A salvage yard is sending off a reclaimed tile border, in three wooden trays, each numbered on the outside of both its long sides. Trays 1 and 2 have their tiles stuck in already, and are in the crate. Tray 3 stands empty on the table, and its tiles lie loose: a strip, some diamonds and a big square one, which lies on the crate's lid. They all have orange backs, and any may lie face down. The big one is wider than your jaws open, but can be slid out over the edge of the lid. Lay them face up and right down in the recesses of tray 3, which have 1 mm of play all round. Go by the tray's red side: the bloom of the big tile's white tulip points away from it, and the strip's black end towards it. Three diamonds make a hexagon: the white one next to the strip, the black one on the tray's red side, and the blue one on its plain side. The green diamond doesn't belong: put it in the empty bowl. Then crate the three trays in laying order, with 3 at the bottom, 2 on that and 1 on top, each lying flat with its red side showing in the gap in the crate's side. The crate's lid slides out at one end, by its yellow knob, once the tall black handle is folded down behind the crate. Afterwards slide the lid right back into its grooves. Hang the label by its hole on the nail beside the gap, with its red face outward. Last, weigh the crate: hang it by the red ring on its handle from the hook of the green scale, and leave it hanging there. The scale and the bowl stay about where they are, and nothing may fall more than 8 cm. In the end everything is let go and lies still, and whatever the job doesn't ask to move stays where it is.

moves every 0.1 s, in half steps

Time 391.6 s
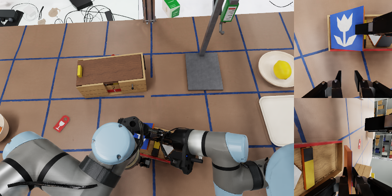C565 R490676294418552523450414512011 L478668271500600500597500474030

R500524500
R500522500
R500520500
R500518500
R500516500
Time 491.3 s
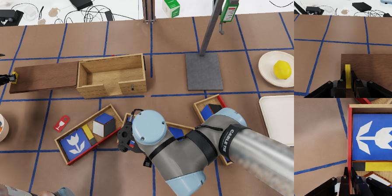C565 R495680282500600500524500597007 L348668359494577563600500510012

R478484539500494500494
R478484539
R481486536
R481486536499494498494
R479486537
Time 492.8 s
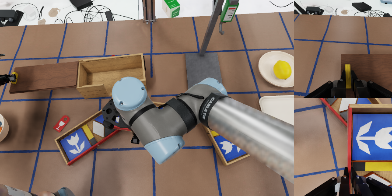C565 R484672299500600500516500599007 L348668359494577563600500510012

R476486540
R477486542499494498494
R477486542500494500494
R478486539
R478486539500494500494
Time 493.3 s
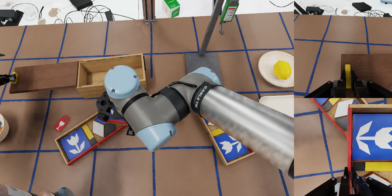C565 R481670305500600500513500599007 L348668359494577563600500510012

R478486539
R478486539499494498494
R479488541
R479488541499494498494
R479488541
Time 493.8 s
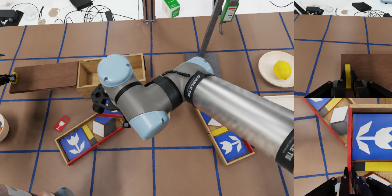C565 R477667310500600500510500599007 L348668359494577563600500510012

R479486541500494500494
R478488539
R479488541498494501494
R477490542
R477492542498494501494
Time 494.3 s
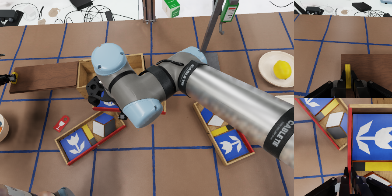C565 R474665316500600500508500600007 L348668359494577563600500510012

R477494542
R477494542499494498494
R476494543499494498494
R476494543499494498494
R478496539
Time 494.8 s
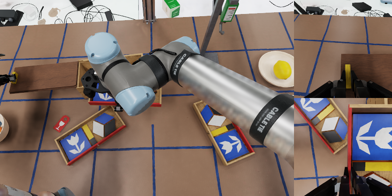C565 R470663323500600500505500600007 L348668359494577563600500510012

R478498539500494500494
R479500541
R477502542500494500494
R477502545500494500494
R477502545500494500494
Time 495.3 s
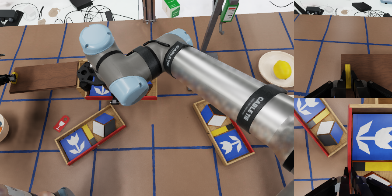C565 R466662329500600500502500600007 L348668359494577563600500510012

R477504545499494498494
R477504545499494498494
R477504542
R477504542499494498494
R477504542
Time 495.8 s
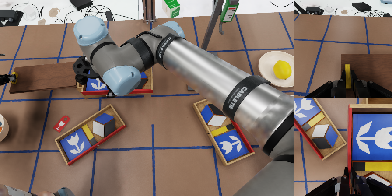C565 R462662335500600500499500600007 L348668359494577563600500510012

R477504542500494500494
R478504544
R477506542500494500494
R479506541
R480506538500494500494
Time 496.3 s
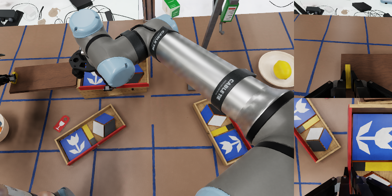C565 R459662341500600500496500600007 L348668359494577563600500510012

R482506535
R483504532
R487504526
R488506525497496499494
R491508521
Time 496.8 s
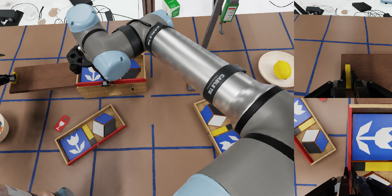C565 R456662345500600500494500600007 L348668359494577563600500510012

R491510521
R492510518
R493510517
R494510515
R494510515500498500494
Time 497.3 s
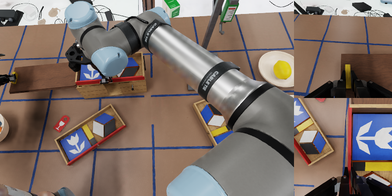C565 R455663347500600500493500600007 L348668359494577563600500510012

R495510512
R495510512
R497508511
R497508511
R497508511
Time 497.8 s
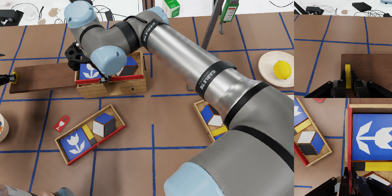C565 R453663349500600500492500600007 L348668359494577563600500510012

R498508508
R498508508
R498508508499498498494
R498508508
R498508508
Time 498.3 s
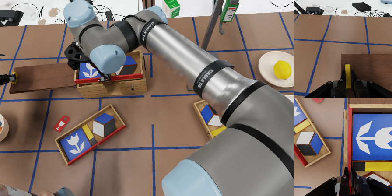C565 R453664350500600500492500600007 L348668359494577563600500510012

R498508508
R498508508
R498508508
R498508505
R500506504
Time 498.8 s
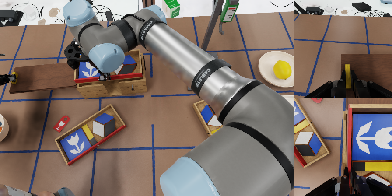C565 R452664351500600500492500600007 L348668359494577563600500510012

R502506504
R501506502
R503506501
R503506501
R503504501
hold
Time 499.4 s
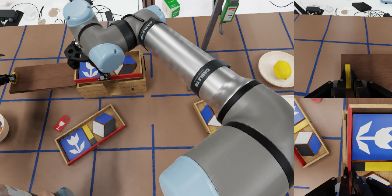C565 R452665352500600500491500600007 L348668359494577563600500510012

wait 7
R498504501
R497508499
R497518499
R499530498
R499538498
R499544498
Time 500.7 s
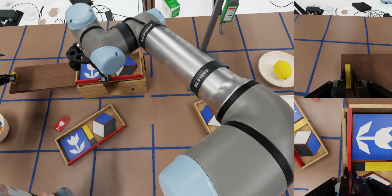C565 R452667352500600500491500600007 L348668359494577563600500510012

R499548498
R500550500
R500550500
R500550500
R500550500
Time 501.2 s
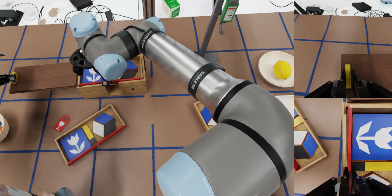C565 R452675352500600500491500600007 L348668359494577563600500510012

R500550500
R500548500
R500546500
R500542500
R500540500
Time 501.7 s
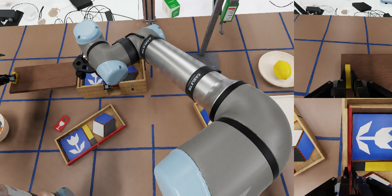C565 R452682352500600500491500600007 L348668359494577563600500510012

R500536500
R500534500
R500530500
R500528500
R500524500
